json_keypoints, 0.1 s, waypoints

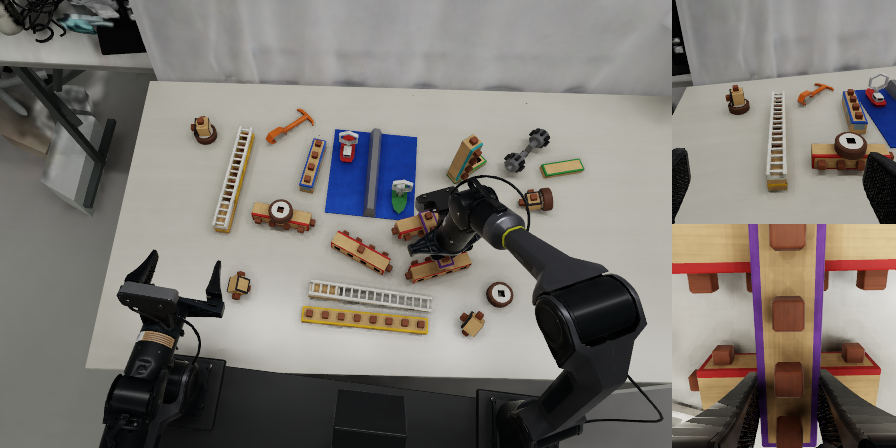R 308 -159 67, 2 0 -100, 39 -92 0, 31. L 179 298 205, 97 -1 -24, -3 -100 -9, 100. Camera -38 35 950, 39 3 -92, 11 -99 2
{"right": {"points": [305.7, -158.9, 187.4, 297.7, -135.1, 67.4, 317.7, -182.0, 67.5]}, "left": {"points": [63.1, 299.5, 234.3, 177.5, 238.5, 199.9, 181.5, 357.8, 210.7]}}

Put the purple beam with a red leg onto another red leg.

{"right": {"points": [303.9, -159.6, 183.7, 302.2, -149.9, 63.7, 309.9, -168.4, 63.8]}}
